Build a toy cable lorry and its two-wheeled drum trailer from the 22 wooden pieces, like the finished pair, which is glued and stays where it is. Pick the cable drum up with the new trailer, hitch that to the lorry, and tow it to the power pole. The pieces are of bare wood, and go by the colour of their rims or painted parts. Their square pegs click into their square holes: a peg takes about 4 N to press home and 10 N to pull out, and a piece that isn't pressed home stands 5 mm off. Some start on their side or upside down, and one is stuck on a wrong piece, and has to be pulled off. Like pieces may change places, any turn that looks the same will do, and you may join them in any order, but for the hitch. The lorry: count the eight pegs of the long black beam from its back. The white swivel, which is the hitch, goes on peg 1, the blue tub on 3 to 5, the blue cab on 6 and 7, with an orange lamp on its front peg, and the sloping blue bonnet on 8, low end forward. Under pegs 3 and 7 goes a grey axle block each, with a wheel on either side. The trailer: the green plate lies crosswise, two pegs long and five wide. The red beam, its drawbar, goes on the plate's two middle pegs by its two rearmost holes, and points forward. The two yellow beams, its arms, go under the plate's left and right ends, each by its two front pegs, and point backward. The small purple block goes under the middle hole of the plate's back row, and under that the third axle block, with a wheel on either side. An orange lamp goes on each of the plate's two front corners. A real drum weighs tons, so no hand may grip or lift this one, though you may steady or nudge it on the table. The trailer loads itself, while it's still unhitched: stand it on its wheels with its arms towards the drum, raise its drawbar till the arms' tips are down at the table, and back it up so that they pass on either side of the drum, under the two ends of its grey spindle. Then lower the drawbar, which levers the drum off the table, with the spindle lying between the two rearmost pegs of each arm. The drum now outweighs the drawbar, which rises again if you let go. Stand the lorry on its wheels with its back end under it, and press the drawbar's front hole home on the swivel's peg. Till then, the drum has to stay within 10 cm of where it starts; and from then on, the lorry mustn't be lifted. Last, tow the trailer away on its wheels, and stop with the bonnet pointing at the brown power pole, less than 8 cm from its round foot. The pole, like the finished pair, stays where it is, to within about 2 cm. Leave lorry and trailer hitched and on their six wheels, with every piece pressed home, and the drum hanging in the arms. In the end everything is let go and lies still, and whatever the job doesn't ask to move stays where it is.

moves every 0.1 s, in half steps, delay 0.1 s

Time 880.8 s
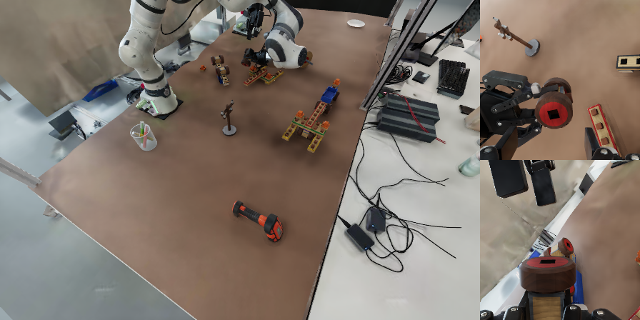C556 R505643514439538570571564528032e451551471 L511626527485576437456552573068e529530670

hold
R498498494496500498490 L501502502501494504486
R498494486491500495490 L501504502504490507486
R498490473483500486490 L504508505507480515489
R500484463475500479490 L505512506511472519500
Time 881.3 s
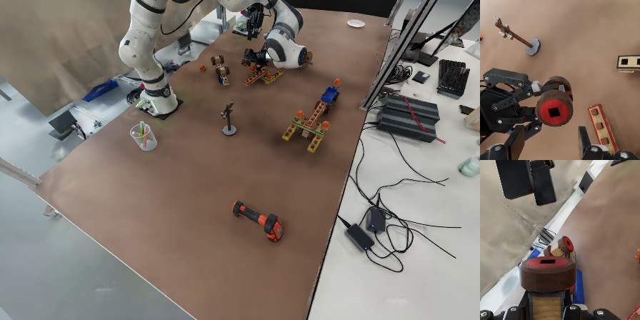C556 R505643513439539568572564528032e450550472 L512626527485576437454551573054e529530670

R500476453468502472490 L504516507516464526500
R494470445465502467490 L503516510519460529500
R488468442461504465490 L503514510518456531500
R483468442459504464490 L506514510518454531500
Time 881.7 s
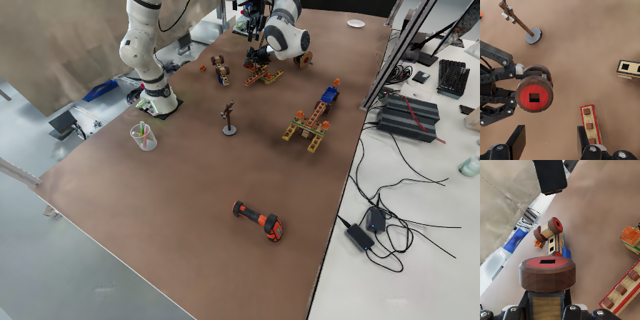C556 R507641505444556561579558520032e444544473 L513629528486579440438540568053e528530669

R480470441459506464490 L507514512518452531500
R478472443459506464490 L507514512520450530500
R478476443461506465490 L507514512519450529500
R477478441461506465490 L507514512519450529500
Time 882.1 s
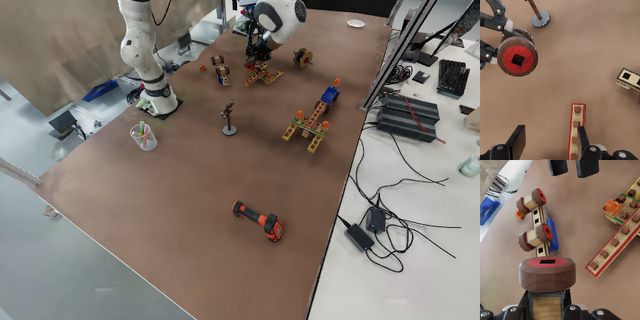C556 R508637496456577547589545509032e431534474 L515632529486582444420524555053e527531668

R477478441461504465490 L509514514517450527500
R478478440461504462490 L510514512519450526500
R480478441461504462490 L510514512519448526500
R480478441461504462490 L510514512519448526500
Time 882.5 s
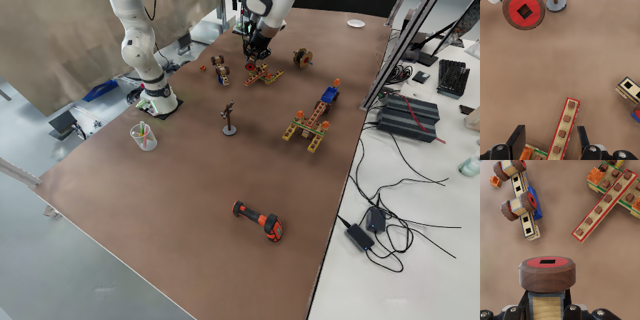C556 R509633486471591530595530502032e417528473 L516635530487585449407508536053e526531668

R479478447465504464490 L509516511518448524500
R480480451466504466490 L512518511519448523500
R479484460472504469490 L511518509518448521500
R482488466474504472490 L512518508518448521500
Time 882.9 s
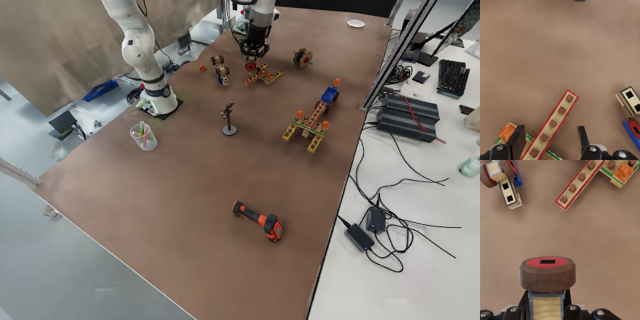C556 R508629475488599510599512498032e403524472 L518638532488588454401491509053e525531667

R484494477479504478490 L514520507517448520500
R486496483483504483490 L514520507518448519500
R486500493490504488490 L515520506518446519500
R489502496495504491490 L515520506517446517500
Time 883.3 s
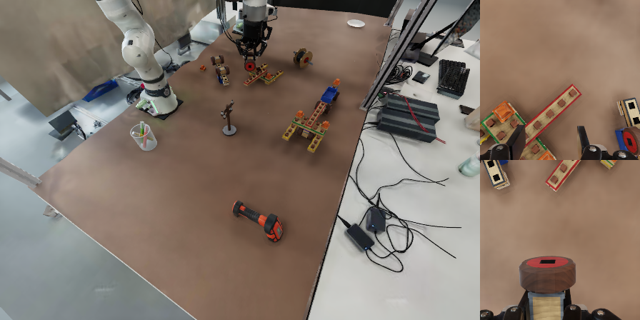C556 R507627472496600501600504497032e396523472 L519641534488591459403481484053e525532666

R492504499496504493490 L515520506516446516500
R492504499498502494490 L515520506517446514500
R492504499496502495490 L515520506517446514500
R492504499 L515520506517444514500
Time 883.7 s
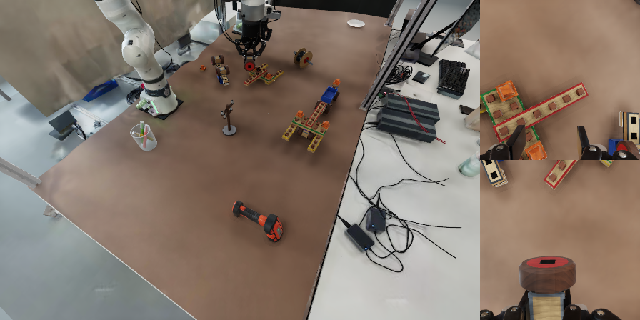C556 R507627472497600501600503497032e394523472 L521644535489592463411475462053e524532665

R493504501 L517520504516444513500
R494502499 L518520506517444512500
R497500497 L518520506516444510500
R499498496 L518518506516444510500
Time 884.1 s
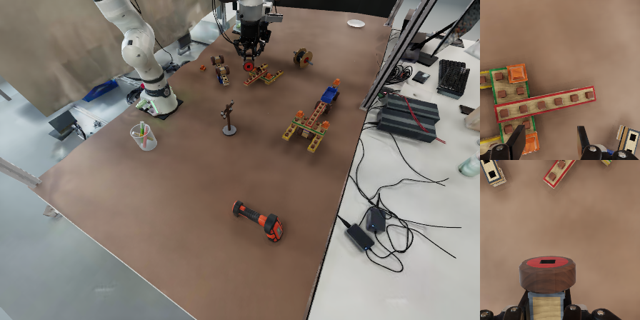C556 R506628472499600500600501496032e393523472 L522647536490594468427472438054e524533663

L519518505515444508500
L519520505516444507500
L519520505516444507500
L519520505516442507500
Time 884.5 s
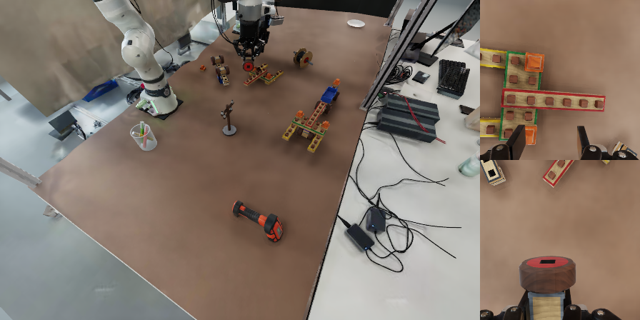C556 R506627471499600500600501495032e392523472 L524650538491596474447473419054e523534661

L519518505515442506500
L519518505514442504500
L519518505514442504500
L521518506515442503500
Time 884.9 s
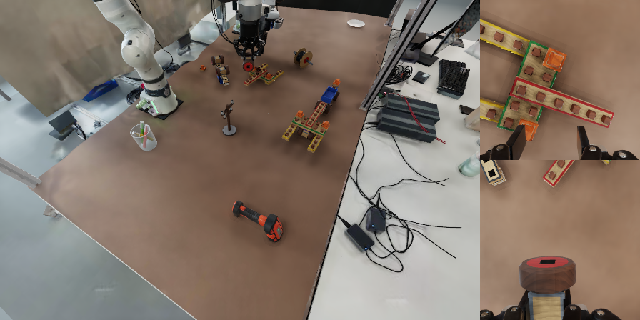C556 R506627472499600500600501495032e392523472 L525653539492597479472477407054e523536659

L521518506515442503500
L522518505514442501500
L521518503514442501500
L519520505514442501500
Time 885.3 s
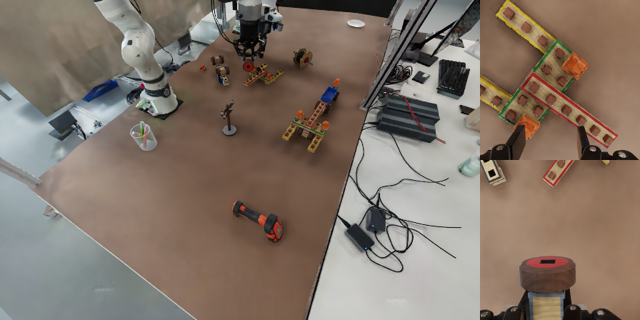C556 R506627472499600500600501495032e392523472 L527656540493598484499484401054e522537657

L519520505514442498500
L519518505514440498500
L519518505513440497500
L519518505513440497500
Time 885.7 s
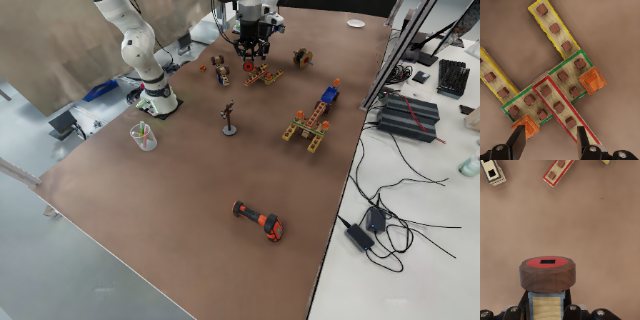C556 R506627472499600500600501495032e392523472 L528660542495599489526491404054e521539654

L521518506513440497500
L522518505513440497500
L521516503512442495500
L518516503510444497500
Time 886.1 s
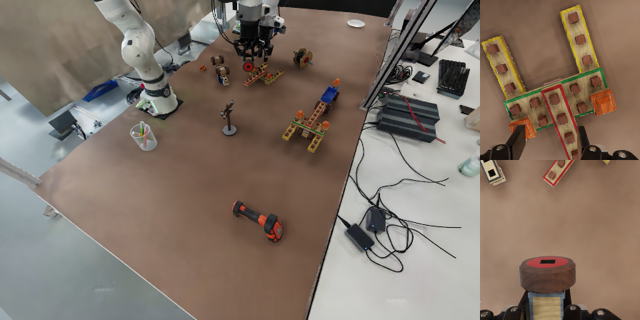C556 R506627472499600500600501495032e392523472 L530663543497600495551497414054e520541652

L515516503509450495500
L513516503507456496500
L510512499506468498500
L507512499503478497500
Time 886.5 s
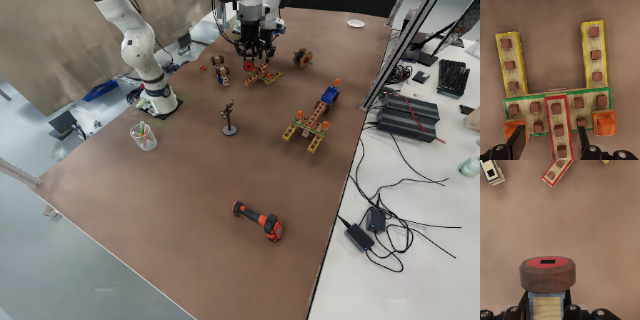C556 R506627471499600499600501495032e393523472 L532665544499600499569500427054e519542650

L509514498503484497500
L507516499503486497500
L507512499503488497500
L507508499500490497500
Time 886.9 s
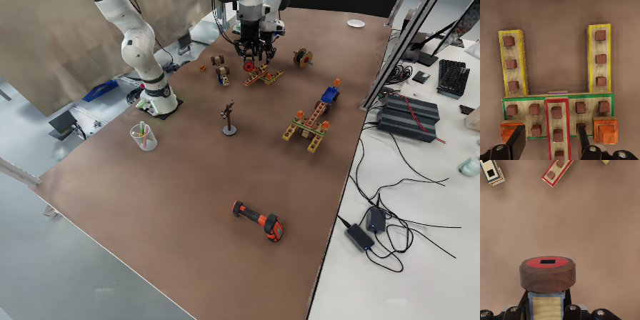C556 R506627471499600499600501495032e393523472 L532668544499600500572501430054e518544648

L506502498500492497500
L506498498500492497500
L507496496500492497500
L507498496500492497500
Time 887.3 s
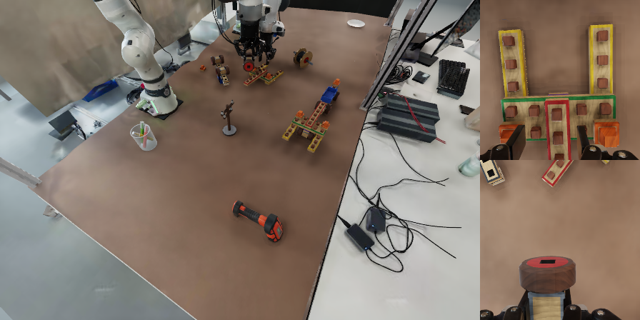C556 R506627471499600499600501495032e393523472 L532668544499600500572501431054e518544648

L506498498500494497500
hold
hold
hold
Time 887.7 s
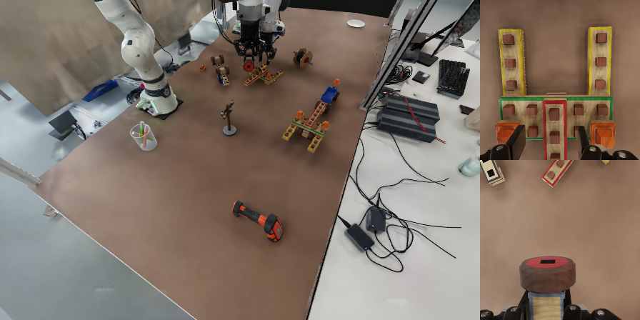C556 R506627471499600499600501495032e393523472 L533668544499600500574500433054e518544648

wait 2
L501514502
L502528499
L502538499
L501546494
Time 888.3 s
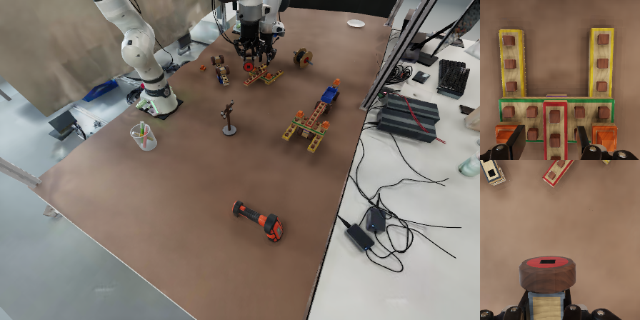C556 R506627472499600499600501495032e393523472 L533670544500600501574501433054e518545647

L501544492
L500540487
L498528486
L496524485493500501500
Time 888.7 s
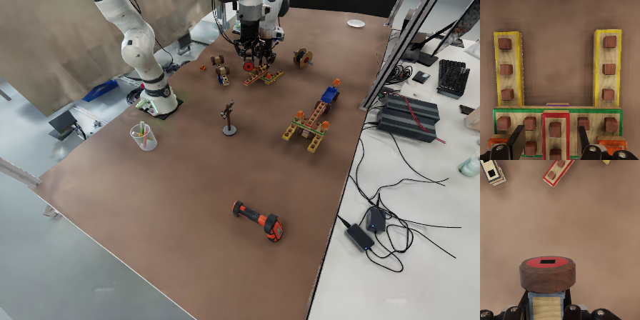C556 R506627472499600499600501496032e393523472 L533676545500600503574502433054e517547645

L496520485493500501500
L496518485493500501500
L495518488494500502500
L495520488494500502500
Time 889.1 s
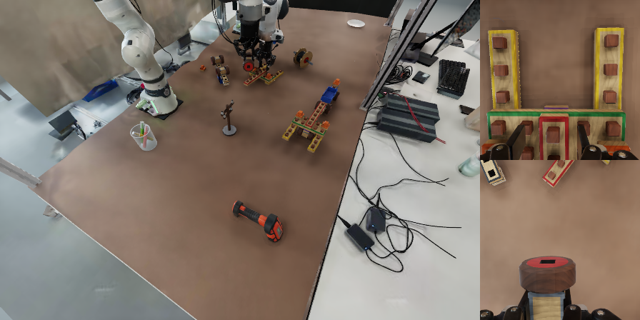C556 R506627472499600499600501496032e393523472 L533678545501600503574502433054e517549643

L494520487494500502500
L496520485491500502500
L496514485491500502500
L494510487493500504500
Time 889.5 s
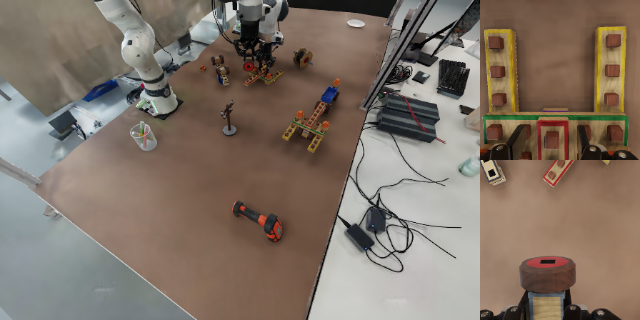C556 R506627472499600499600501496032e393523472 L534681545501600504574501433054e517550642

L493506488493500504500
L493504488493500504500
L493504488493500504500
L493504488493500504500
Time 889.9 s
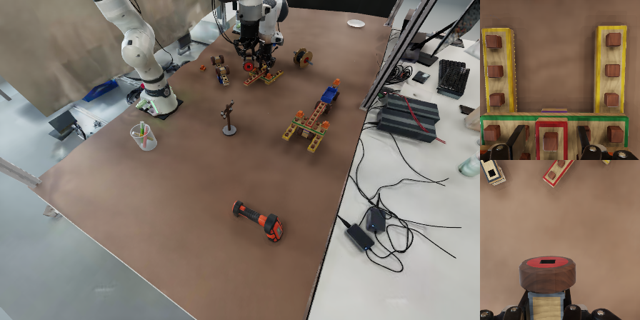C556 R506627472499600500600501496032e393523472 L533681545501600503574501433054e517550642

L494504492
L496504498
hold
L499502506
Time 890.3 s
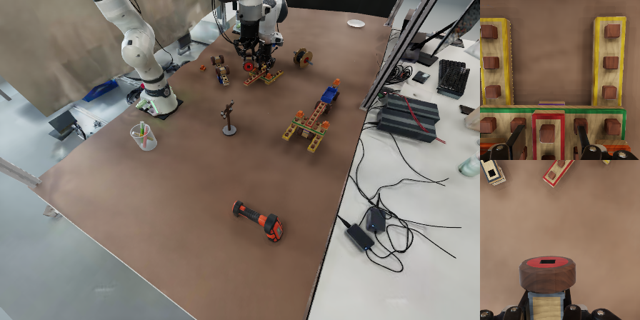C556 R506627472499600500600501496032e393523472 L533681543500600500575500434054e517550642

L501502507
L501502507
L501502507500502500460
L501502507500500500460
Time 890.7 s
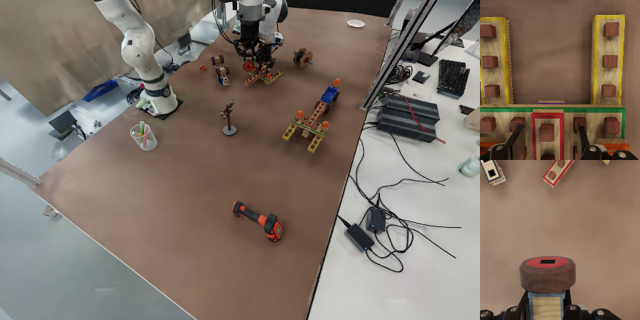C556 R506627472499600500600501496032e393523472 L533681542500600500574500433052e517550642

L499502508503500500460
L497506513503500500460
L502506512503500500468
L502506512503500500470
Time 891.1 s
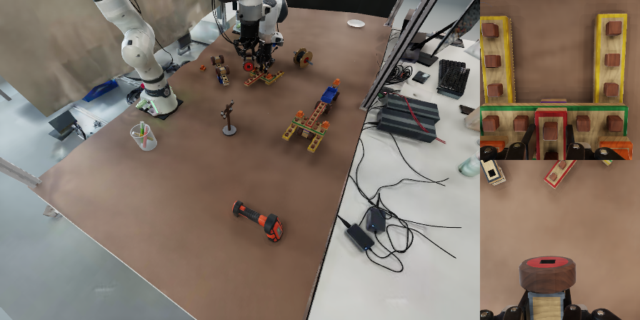C556 R506627472499600500600501496032e393523472 L533681542500600499574500433031e517550642

L502506512503500500470
L502506512503500500470
L502506512
L502506512
L502506512
L502506512
L502506512
L502506512
L502506512
L502506512
L502506512
L502506512
L502506512
L502506512
R507492502507502499490 L502488512
R513484503513502500490 L502472512
R524472506523502499490 L505442509497504500490
R532462507528502500490 L507412505492506499490
R532466507526500499490 L508406504492506499490
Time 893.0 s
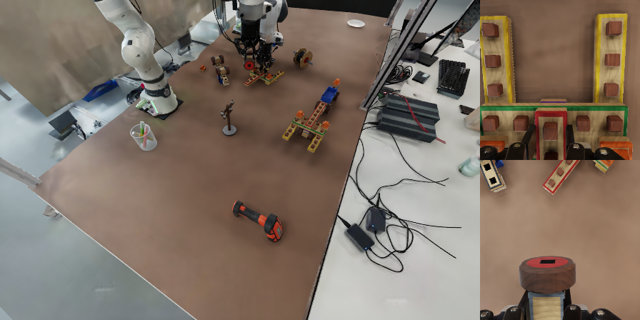C556 R507625472500600506600501495032e393523471 L533680542500600499574499432031e517549643

R543460508533500501490 L516378497477510498490
R553454513539502504490 L522364492466516497490
R564444514547502503490 L528350490458518496490
R574438511549502503490 L530342493455520496490
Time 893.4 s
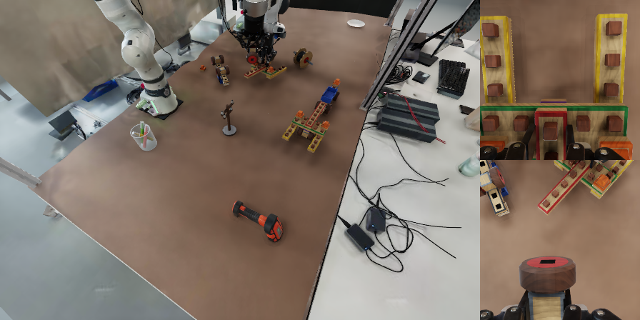C556 R512615474500596527600502494032e396523470 L535665538500599485569489428031e519542651

R577438508549502503490 L527340495454520494490
R579438507549502503490 L525340495452522496490
R579440504549502503490 L519342495451522494490
R579442501549502503490 L518344493451522491490
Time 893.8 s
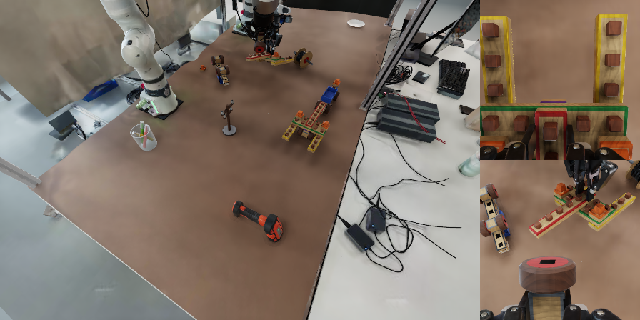C556 R519605477500587549600504494032e404524469 L540648535500594465562472426031e520534661

R581442500549502503490 L518344490450522490490
R581442497549502503490 L517344489451520489490
R583442496549502503490 L518344487450520487490
R583444496551502505490 L520344486452518486490
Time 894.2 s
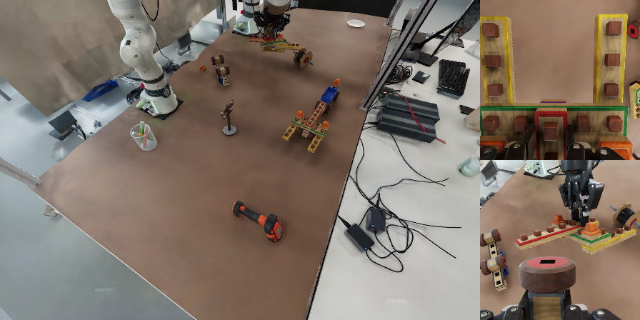C556 R528594479500571570600506494032e416527467 L544629532499582443553452430031e522529671

R581444495551502505490 L518344485450518484490
R581446495551502505490 L517344483451518481490
R580446493549502506490 L516346482451518481490
R562468490534500506490 L507374481464514485490
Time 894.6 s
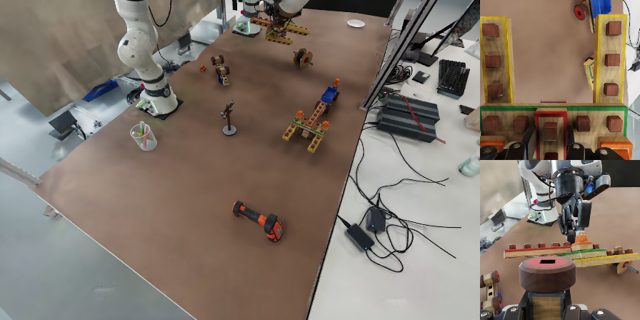C556 R537582481500550587600507495032e427533464 L548611530500567426544433440031e521526678

R563466491535502507490 L508368472462514485490
R548482491523502509490 L504390471470510489490
R555466494532504510490 L509372464463510487490
R560456494537504510490 L511354460456512485490
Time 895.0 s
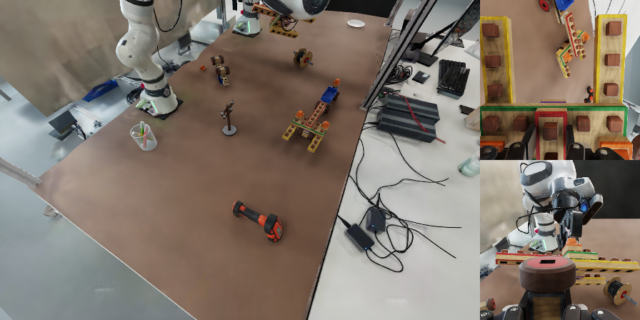C556 R543576482499535594600508498032e436539460 L551599529500556417536423448031e521525682

R570444494546504511490 L515332456448512481490
R557464487535502510490 L508356462459510485490
R558466485537502510490 L508346460456512485490
R555468485536502512490 L506348461456512485490
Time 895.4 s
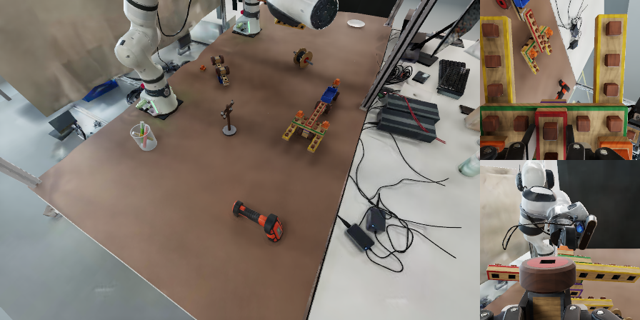C556 R549567483499516599600509499032e441544457 L554586527502541409528412461031e521525683

R555460488537502510490 L508342460452514486490
R549468487532502510490 L510348463454512486490
R541476499526500509490 L511352454454510486490
R535482510520500512490 L510362450459508488490
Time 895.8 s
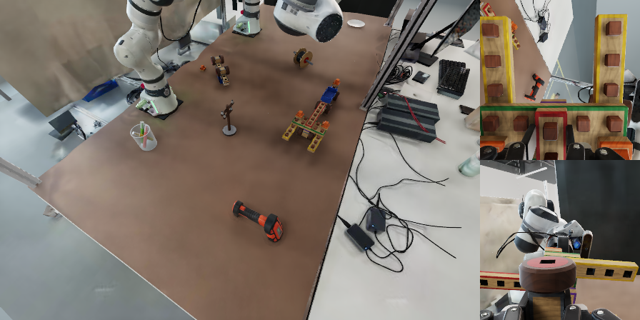C556 R555561485499500600600510501032e446549455 L556573523501526403520405475031e522525684

R530488514516502510490 L506374448461508488490
R524494514512502511490 L502398441470506492490
R524500506508504509490 L501420436478506495490
R524506504506506510490 L501434436482504497490
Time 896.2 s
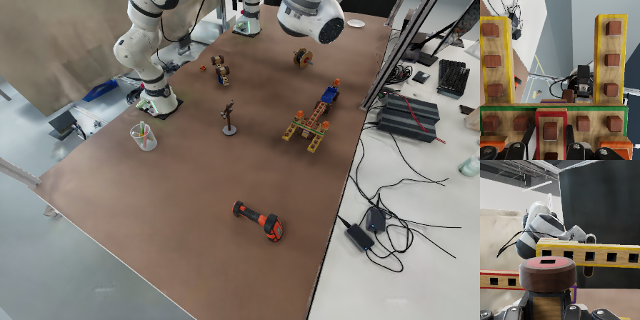C556 R556558489497494600599510504032e447551455 L557564519501515401515402486031e523525683

R524508501503506510490 L500440438483504498490
R524508501503508510490 L497442443484504500490
R524510498503508510490 L496440449484506500490
R526510497503508510490 L493440451486506499490
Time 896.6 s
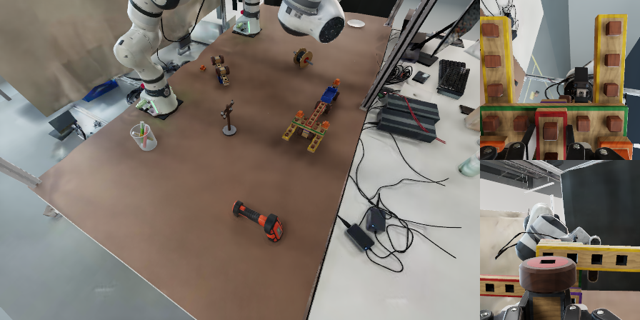C556 R556557490496493600599509505032e447551455 L558564514501513401514402487031e524526679

R526510494503508510490 L493438454486506499490
R525510492503508510490 L490440454486506499490
R525510492503508510490 L491440461487506500490
R525510492503508510490 L490442466487506500490
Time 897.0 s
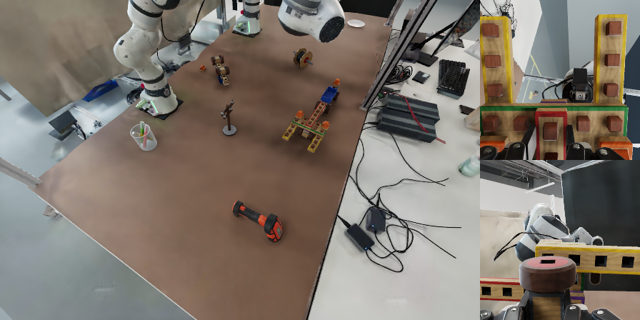C556 R556557491496493600599510505032e448551455 L559564511501513401514402488031e525527676

R522510492503508510490 L490442472487504500490
R515508493504506507490 L489440475487504500490
R508504494 L489440478487504500490
R502500493 L489440478487504500490
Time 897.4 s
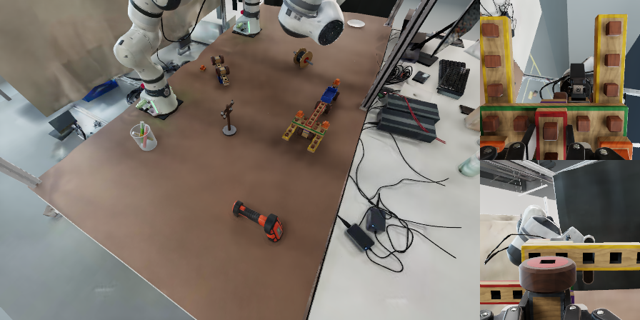C556 R559558490499492600599514502032e448551455 L559563510501512401514402488031e525528675

R499498496 L490448482489504499490
R497498497 L494466487493504501490
L498484491
R497498503 L502500496
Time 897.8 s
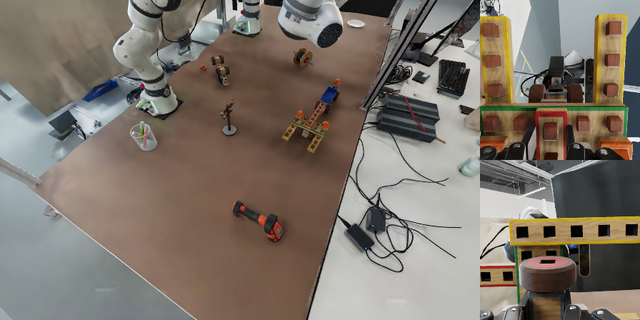C556 R559559489500491600599514501032e448551454 L557556507499507400513401493031e525528674

R497498503 L502506499
L503506500
hold
hold
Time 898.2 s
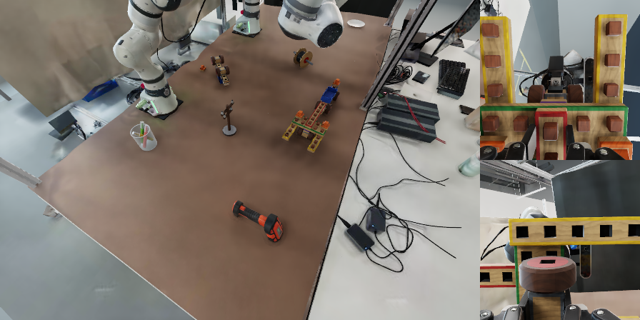C556 R559558490500491600599514501032e448551454 L558557507499507400514401493031e525528674

L498498504
L497498503
L497498503
L498498504
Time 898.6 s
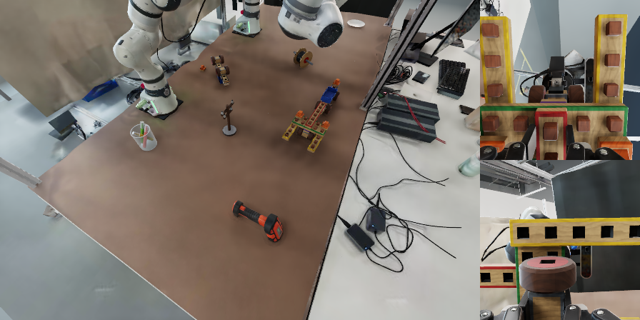C556 R559558490500491600599514501032e448551454 L558557507499507400514401492031e525528674

L498498504
L501498504
L501498504
L501498504
L498498504
L498498504
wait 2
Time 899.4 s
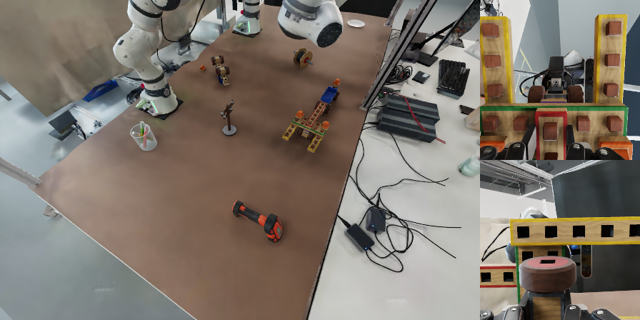C556 R559558490500491600599514501032e448551454 L558556507499507400514401493031e525528674

L500504503
L500504503
L500504503
L499504498
L497504497503500500490
L498504494
L499504493
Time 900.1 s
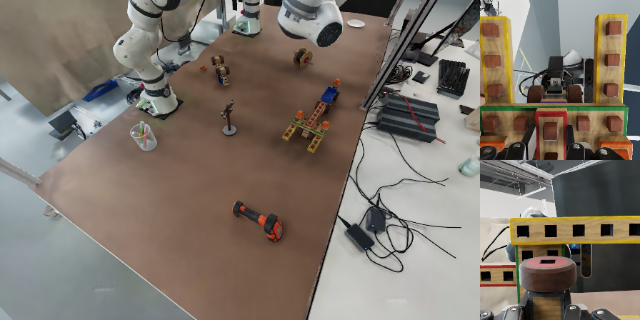C556 R559558490500491600599514501032e448551454 L557556507498507400514401493031e525528674

L501504492
L501504492
L502504490
L502504490
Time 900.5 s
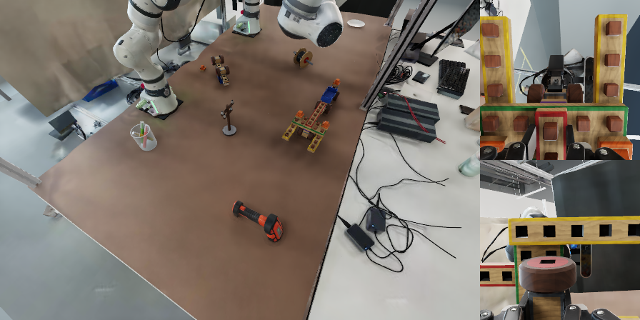C556 R559558490500491600599514501032e448551454 L557556507498508400514401492031e525528674

L502504490
L502504490
L501504489
L503504487
L503504487
L504504489
L505502491
L505500493
L503498497
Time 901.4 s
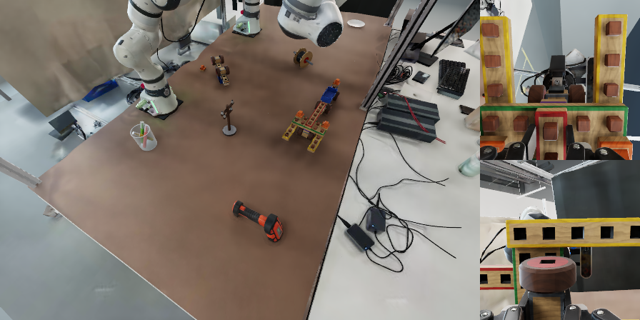C556 R559558490500491600599514501032e448551455 L557557505498508400514401491031e525529672

hold
hold
hold
hold
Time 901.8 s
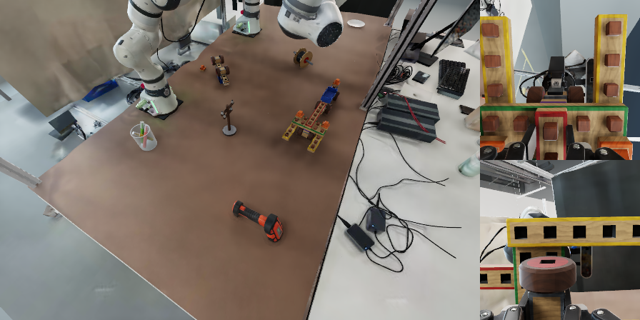C556 R559558490500491600599514501032e448551455 L557556505499508400514401492031e525529672

hold
L500500503
L500500500
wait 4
L499502498
hold
L499502498
L500502497
hold
L502502496
L502500496
L501500494
L501498494
L501498494
L499498493
L499498493
L499498493
L501498494
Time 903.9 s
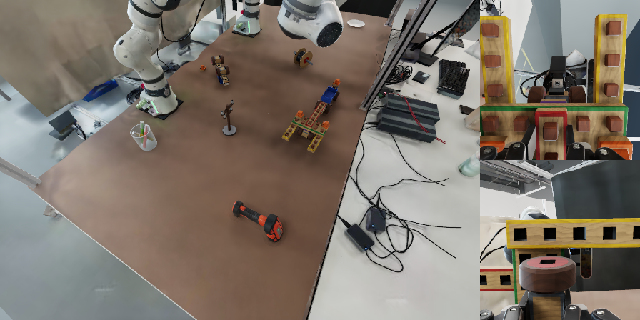C556 R559558489500491600599514501032e448551454 L557557504499508400514401491031e525529671

L501498494
L501498494
L501498494
L501498494
L499498496
L499498496
R499500506 L499500496
R499500506 L498498504
R499500506 L498498510
R499500506 L499498514
R499500506 L498498517
R499500506 L498498520
R499500506 L498498517
R500500503 L497498515
R500500503 L497500515
L500500516
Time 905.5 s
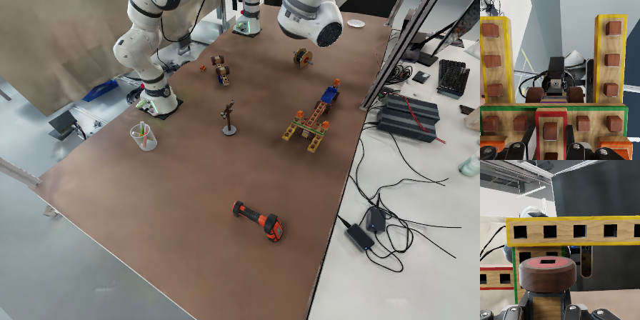C556 R559558490500491600599514501032e448551455 L557556504499508400514401492031e525529671

R502500493 L501502517
R502500490 L502502514
R501500492 L502502514
R501500492 L502502514
R502500493 L500502513
R502500493 L500502513
